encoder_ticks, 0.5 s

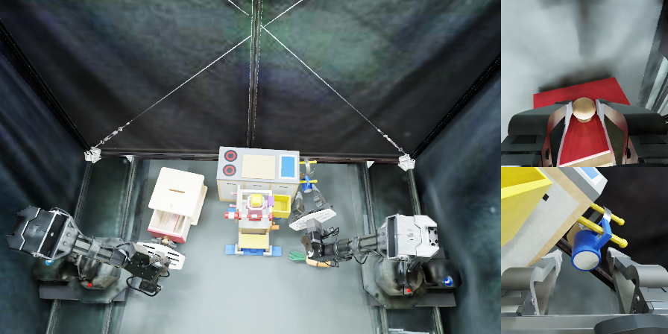R joints -7 13 47 -91 75 -71, 246 -188 139, 98 3 -21, 16 -75 65, 50. L joints -10 -6 56 36 58 72, 88 274 54, 53 11 -84, 20 95 25, 23. Camera -214 14 1245, 44 -1 -90, 2 -100 2
1965,2193,2587,1011,2906,1238,50,1940,1978,2687,2462,2708,2863,23

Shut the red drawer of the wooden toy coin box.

1965,2193,2587,1011,2906,1238,50,2108,1997,2662,2531,2648,2970,0
